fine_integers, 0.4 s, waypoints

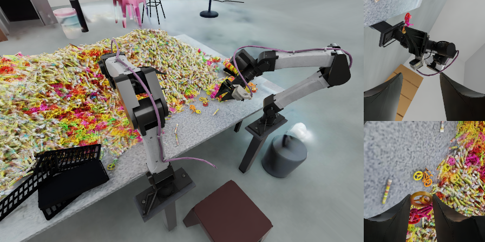R 180 -117 152, 15 69 -71, 56 53 63, 31. L 288 129 280, 5 -91 -40, 41 -35 84, 54. Camera -263 416 686, 57 -40 -72, -57 -82 0
17972,-11704,15170,-9233,-26718,-11530,3078,28842,12936,27980,19387,4509,-2302,5392

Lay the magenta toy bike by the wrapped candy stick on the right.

16624,-16022,8695,-10796,-29078,-4675,2434,28406,13297,27612,19356,4786,-2363,5504
